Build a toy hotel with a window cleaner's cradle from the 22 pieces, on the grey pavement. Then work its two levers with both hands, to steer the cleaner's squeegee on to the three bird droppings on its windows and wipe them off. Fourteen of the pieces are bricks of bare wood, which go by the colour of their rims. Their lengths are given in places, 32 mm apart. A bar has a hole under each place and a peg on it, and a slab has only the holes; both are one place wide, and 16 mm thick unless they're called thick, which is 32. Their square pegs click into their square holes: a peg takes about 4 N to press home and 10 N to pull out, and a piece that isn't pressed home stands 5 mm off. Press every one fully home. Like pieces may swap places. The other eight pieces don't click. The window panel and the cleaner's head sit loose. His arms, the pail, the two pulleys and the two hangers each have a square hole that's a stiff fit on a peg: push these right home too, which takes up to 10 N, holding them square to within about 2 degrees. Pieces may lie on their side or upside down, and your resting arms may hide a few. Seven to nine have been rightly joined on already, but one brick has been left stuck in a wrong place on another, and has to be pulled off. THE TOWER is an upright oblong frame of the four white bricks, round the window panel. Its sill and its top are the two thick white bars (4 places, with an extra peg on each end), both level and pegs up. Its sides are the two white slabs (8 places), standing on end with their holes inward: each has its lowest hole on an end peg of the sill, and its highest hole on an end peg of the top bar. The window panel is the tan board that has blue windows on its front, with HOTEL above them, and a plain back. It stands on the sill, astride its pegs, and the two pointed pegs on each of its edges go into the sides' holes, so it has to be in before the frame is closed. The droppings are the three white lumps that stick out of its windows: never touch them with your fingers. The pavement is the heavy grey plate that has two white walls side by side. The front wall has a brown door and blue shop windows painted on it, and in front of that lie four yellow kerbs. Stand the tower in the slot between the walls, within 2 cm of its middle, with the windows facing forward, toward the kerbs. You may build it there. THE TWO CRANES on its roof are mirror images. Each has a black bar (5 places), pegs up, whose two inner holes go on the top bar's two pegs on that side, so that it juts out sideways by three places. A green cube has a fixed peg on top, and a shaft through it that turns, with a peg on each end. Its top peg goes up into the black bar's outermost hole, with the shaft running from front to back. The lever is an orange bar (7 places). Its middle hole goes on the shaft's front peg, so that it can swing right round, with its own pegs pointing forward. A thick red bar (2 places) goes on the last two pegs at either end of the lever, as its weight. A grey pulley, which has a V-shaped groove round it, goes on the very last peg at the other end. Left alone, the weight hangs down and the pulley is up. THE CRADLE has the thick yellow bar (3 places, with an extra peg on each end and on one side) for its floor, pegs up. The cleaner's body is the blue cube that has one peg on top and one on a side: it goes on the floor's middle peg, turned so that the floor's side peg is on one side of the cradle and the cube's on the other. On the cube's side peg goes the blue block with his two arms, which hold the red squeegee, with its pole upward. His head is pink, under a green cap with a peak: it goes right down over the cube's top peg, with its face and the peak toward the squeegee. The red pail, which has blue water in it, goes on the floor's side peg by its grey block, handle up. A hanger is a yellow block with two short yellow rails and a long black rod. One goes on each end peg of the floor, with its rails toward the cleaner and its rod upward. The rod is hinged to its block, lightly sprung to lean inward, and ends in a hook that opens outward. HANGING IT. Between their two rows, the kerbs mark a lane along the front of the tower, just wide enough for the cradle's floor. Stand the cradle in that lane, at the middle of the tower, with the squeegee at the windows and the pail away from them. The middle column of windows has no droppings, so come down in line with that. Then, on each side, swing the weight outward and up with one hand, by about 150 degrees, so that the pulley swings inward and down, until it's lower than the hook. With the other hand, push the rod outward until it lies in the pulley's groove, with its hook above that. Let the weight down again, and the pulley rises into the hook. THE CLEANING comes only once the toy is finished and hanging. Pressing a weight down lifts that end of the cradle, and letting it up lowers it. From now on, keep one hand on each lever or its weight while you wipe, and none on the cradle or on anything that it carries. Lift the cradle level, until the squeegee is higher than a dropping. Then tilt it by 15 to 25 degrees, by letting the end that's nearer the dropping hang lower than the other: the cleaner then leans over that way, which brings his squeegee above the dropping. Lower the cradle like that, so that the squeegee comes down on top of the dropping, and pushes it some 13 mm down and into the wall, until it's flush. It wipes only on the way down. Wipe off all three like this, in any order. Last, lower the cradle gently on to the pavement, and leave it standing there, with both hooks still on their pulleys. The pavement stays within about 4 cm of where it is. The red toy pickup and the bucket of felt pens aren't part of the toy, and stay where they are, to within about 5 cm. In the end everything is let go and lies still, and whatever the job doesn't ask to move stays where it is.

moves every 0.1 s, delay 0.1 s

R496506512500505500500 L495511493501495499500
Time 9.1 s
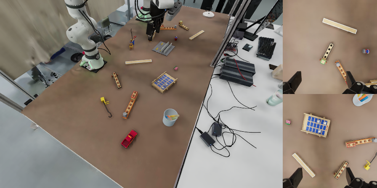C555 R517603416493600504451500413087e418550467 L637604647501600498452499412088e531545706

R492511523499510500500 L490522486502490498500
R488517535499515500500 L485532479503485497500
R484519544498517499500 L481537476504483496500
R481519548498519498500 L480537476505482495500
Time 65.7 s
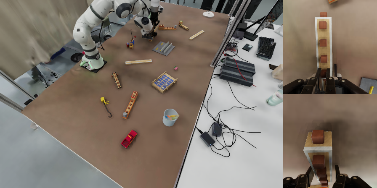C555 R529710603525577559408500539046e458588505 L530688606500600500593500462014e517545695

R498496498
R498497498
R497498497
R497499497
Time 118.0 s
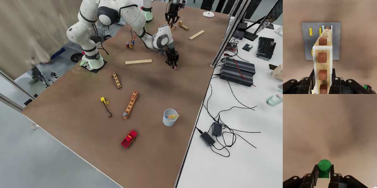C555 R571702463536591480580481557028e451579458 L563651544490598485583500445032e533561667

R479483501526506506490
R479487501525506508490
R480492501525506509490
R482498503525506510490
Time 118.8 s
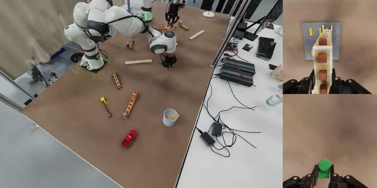C555 R559700459516596522593477529028e442583438 L563651544490598485584500445032e533561667

R493502499525507512490
R493501498525507512490
R494501498525507512490
R494501497525507512490
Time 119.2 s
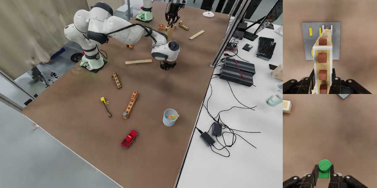C555 R554703458505590543598487515028e442591431 L563651544490598485584500445032e533561667

R495501497524507512490
R499498498518505508490
R502499499513503504490
R503500500509501502490e501522492
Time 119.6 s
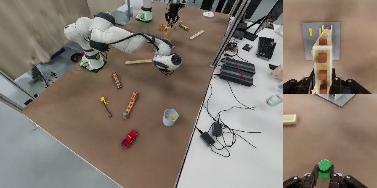C555 R551706457498579561600499506028e443601427 L563651544490598485584500445032e533561667

R503499501507500501490e500518494
R502500500506500500490
R501501498505501501490
R500501497504500501490
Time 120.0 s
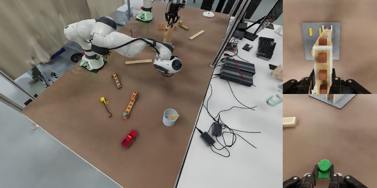C555 R551708457497576565600500505028e444606426 L563651544490598485584500445032e533561667

R501498497503500500490
R502495498
R502493498
R502492499
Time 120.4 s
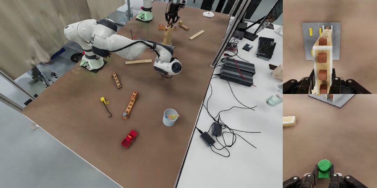C555 R550709457497575566600501504028e444608425 L563652544490598485584500445032e533561667

R501492498
R501492498
R500494498
R500496498
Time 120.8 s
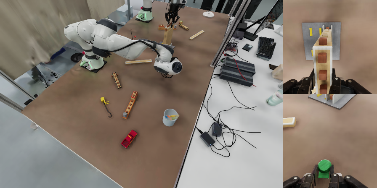C555 R551708457497575567600501504028e444608425 L563652544490598485584500445032e533561667

R499499499
hold
hold
hold
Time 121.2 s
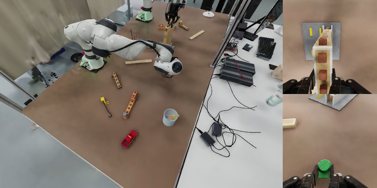C555 R551707457497574567600500504028e444608425 L563651544490598485584500445032e533561667

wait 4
R499504499 L501500499
R499507499 L501501499
R499510499 L501502499
R500512499498500500490 L501503499
R501510498 L501503499
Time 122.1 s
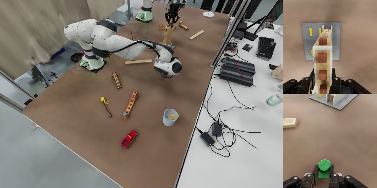C555 R550708457496574567600501505028e444609425 L563652544490598485584500445032e533561667

R502508498 L501502499
R503506497
R503505497
R503505497498501500514 L500501499500500500516
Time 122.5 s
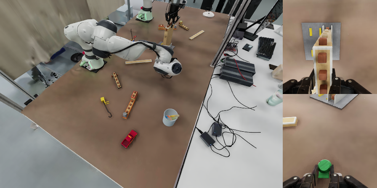C555 R550709457496574567600501505028e444610424 L563652544490598485584500445032e533561666

R503505497498501500512 L500501500500500500516
R503504497498501500512 L500501500500500500516
R503504498498501500505 L500501500500500500508
R502503500
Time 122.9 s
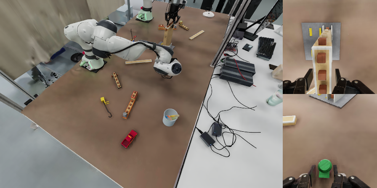C555 R550710457497574567600500505040e444610425 L563652544490598485584500445048e533561666

R501501501
hold
hold
hold
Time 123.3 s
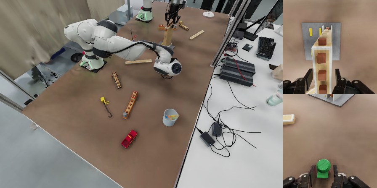C555 R551711457497575566600500505040e444610425 L563652544490598485584500445048e533561666

R499499498
R499499498
hold
hold
R499495497 L501495500
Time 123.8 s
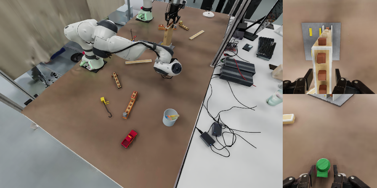C555 R551711457497575566600500504040e444610425 L563652544490598485584500445048e533561666

R499491494 L501490501
R499485488 L502482503
R498479484 L502475506
R496473480 L503467509
R495468478 L503461512
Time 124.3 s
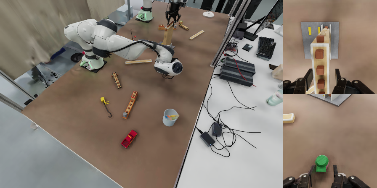C555 R552707452498576565600500504040e444608425 L564647543490598484584500445048e533561667

R486470488498504508509 L511466518502508498500
R479473500495508513509 L519473523502515496500
R472479514492511517507 L526484526503521494500
R465484523490512520500 L531493527504523492500
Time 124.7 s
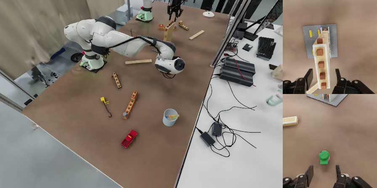C555 R551700449496578562600506499049e443604426 L567639546490598485578499438048e533559669

R461489525488513521500 L533497527505525491500
R460492525486513521500 L532498527505526490500
R461493524486514520500 L531498527505526491500
R462493523485514520500 L531497527506526491500
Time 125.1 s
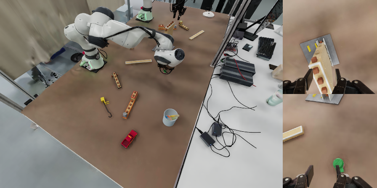C555 R542697456486584553594528482049e442592430 L578638553494599490557495418048e535559671

R463493522485514519500 L532496527506526491500
R464492522484515519500 L532496527506526491500
R464492523484515518500 L531496527506526492500
R463492523484515518500 L531496527507527493500
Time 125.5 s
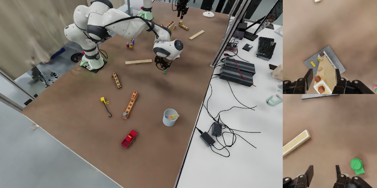C555 R534695463477587542584540463049e442583437 L587639560499600495533496406048e537559672

R470493517488510513500 L521495521506519494500
R471494515489509511500 L520495519506517495500
R472496513490509511500 L518495518505516495500
R473497513490509511500 L518496517505516495500
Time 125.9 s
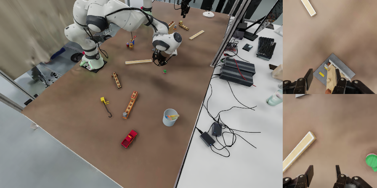C555 R529694467471589535575543451049e442578442 L593638564502600499516499401048e538559673

R478498510493506508500 L514496514504512496500
R480499510493505507500 L512496514504510496500
R481499509494505507500 L510496513504509496500
R481500508494505506500 L510496513504508496500
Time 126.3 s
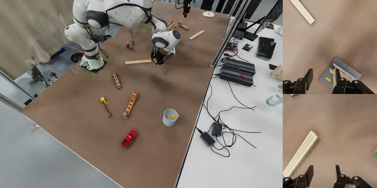C555 R524694470467590530567544441049e442575446 L598638567504600501502501400048e539559673

R482500508495504506500 L510496513504508497500
R483500508495503506500 L510496513504508497500
R483500508495503506500 L510496512504508497500
R484500508495503506500 L509496511504507496500
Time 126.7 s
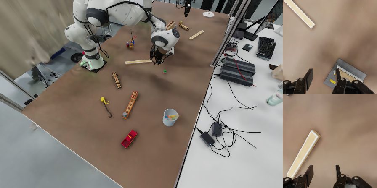C555 R522694472465590527563544436049e442573448 L600638569506600502494503400048e540559673

R486500506496502504500 L506496509503505497500
R488499504497500503500 L504496508503503497500
R489499502498500503500 L502497507503501498500
R490499502 L502497507503500498500
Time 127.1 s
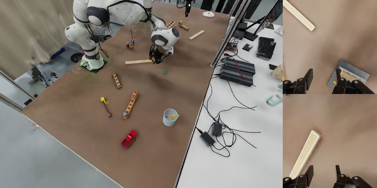C555 R521694473464590526560543433049e442573449 L601638570506600503490504401048e540559673

R490500502 L502496506502500498500
R490500502 L503497506502500498500
R492499502 L502497505
R495499502 L501497504
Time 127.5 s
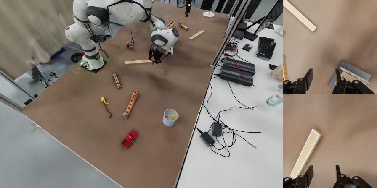C555 R519694473462589525560544433049e442572449 L602638570507600504490505401048e540559673

R498499501 L500498503
L499498502
hold
hold
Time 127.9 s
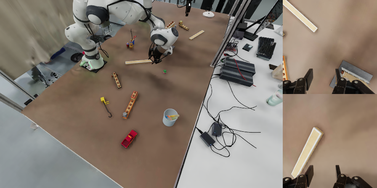C555 R518694473462589524560544433049e441572450 L602637571508600505490506401048e540559674

hold
hold
hold
hold
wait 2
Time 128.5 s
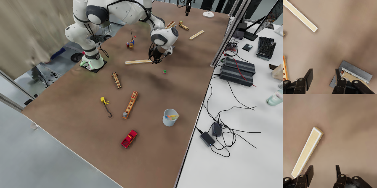C555 R518694473462589524560544433049e441572450 L602637571508600505490506401048e540558674

hold
R492503507495504503500 L509502507502508498500
R485506514489509507500 L518502512504516497500
R477509520484512510500 L525505516505523497500
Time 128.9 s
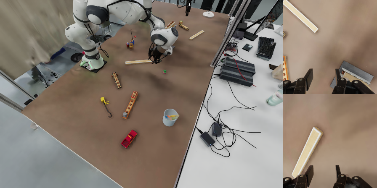C555 R517695474460589523556543429049e442572451 L604638572510599507486508401048e540558674

R474509523481513511500 L527507517506527497500
R472508522479513511500 L526513516507528498500
R472507519478513510500 L524517513507529498500
R472506517478514509500 L523523510507529499500
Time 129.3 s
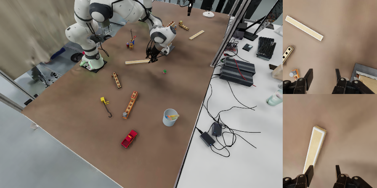C555 R510698481453587514542536417049e444571456 L610640578514598511467515407048e541558675

R472506517478514509500 L522527508507530499500
R472506517478514509500 L523530507507530500500
R472507517478514509500 L523532506508529500500
R473507517478514509500 L523533506509529500500
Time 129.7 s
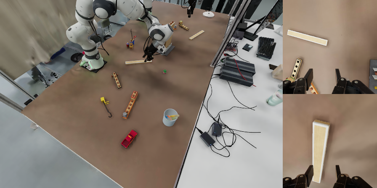C555 R502700488446584502526519405049e446571463 L616646583519597516444524421048e543559675

R474508517479513508500 L523533505509529501500
R483506511486509506500 L523533505509529501500
R491505505492505503500 L523532505510529502500
R497504500497503502500 L524532505510529502500
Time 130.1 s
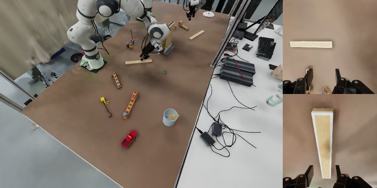C555 R495702493440579493515502401049e448571468 L622655587523595521426531441048e545561674

R499504498 L524532505510529502500
R500504499 L524532505510528503500
R500503501 L523533506511528503500
R500503502 L523533506511528503500
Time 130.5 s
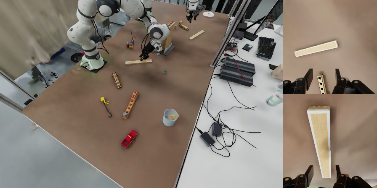C555 R494702492439579492513500401049e449571469 L628663591528593525413535466048e549564672

R501503503 L523533506512528504500
R501502502 L523533506512528504500
R502501502 L524533506513528504500
R502500502 L524533506513527505500
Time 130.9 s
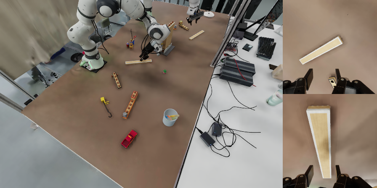C555 R494703492438578492512500401049e449572469 L634671595532590529407536493048e552567670

R502499501 L524533506513527505500
L525533506513527505500
L525533506514527506500
L525534506515526506500
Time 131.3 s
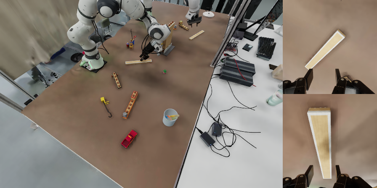C555 R495702492438578492512500401049e449572469 L641680600537587534408530524048e556571668

L526534506515526506500
L528533505515526506500
L529533504515525506500
L524525500511519505500
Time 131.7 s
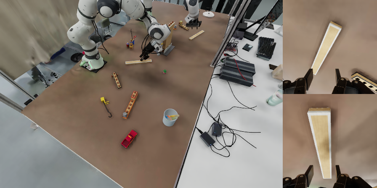C555 R495702492438578492512500401049e449572469 L645688604540584537414521546048e559575667

L522523499510517505500
L522520499510516504500
L522519500510516504500
L519517499508513503500
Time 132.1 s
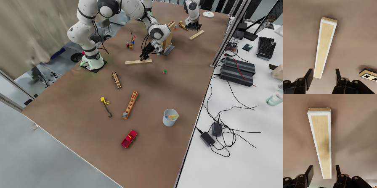C555 R495702492438578492512500401049e449572469 L649694606543581540422512561048e562579666

L518516498507512503500
L517515498506511503500
L517514498506510502500
L516514498505510502500
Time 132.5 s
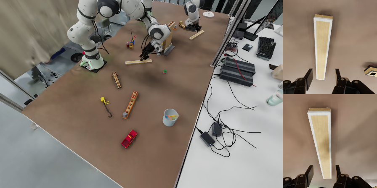C555 R495702492438578492512500401049e449572469 L651697607544580541427506568048e563582665

L516514498505510502500
L516514498506510503500
L515512498505508502500
L513510497504506502500
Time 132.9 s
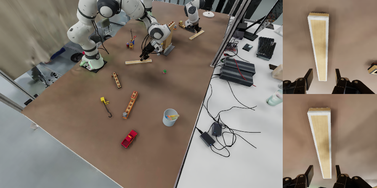C555 R495702492438578492512500401049e449572469 L653699608546579541431503572048e564583664

L512508496502505501500
L511506496502505501500
L510506496502504501500
L510506496502504501500
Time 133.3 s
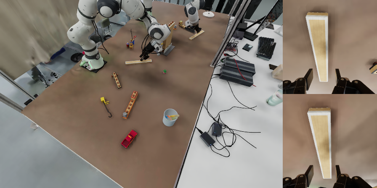C555 R495702492438578492512500401049e449572469 L653700608546579541432502573048e564584664

L509506496501503501500
L505505497
L502503497
L499500498
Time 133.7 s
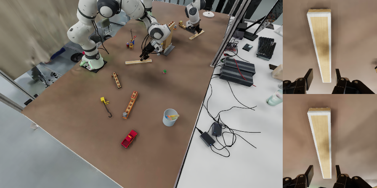C555 R495702492438578492512500401049e449572469 L656701608546579540434500575048e565586663

L498498498
L497498500
L498499501
L498499503
